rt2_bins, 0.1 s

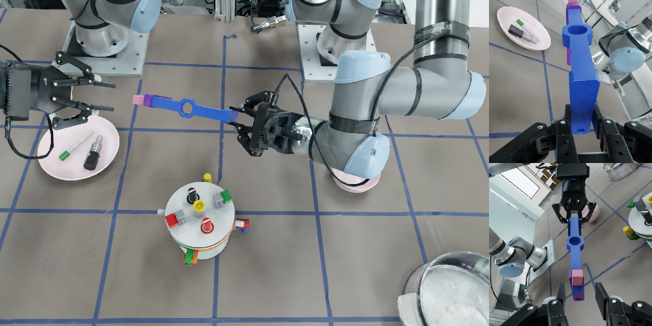R 433 -212 276, -26 86 -45, 72 -14 -68, 39. L 411 29 197, -57 -70 -44, -74 19 65, 26. Camera 876 14 801, -50 5 -86, 1 100 5

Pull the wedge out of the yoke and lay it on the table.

0 127 132 126 129 129 128 169 128 128 128 128 128 128 254
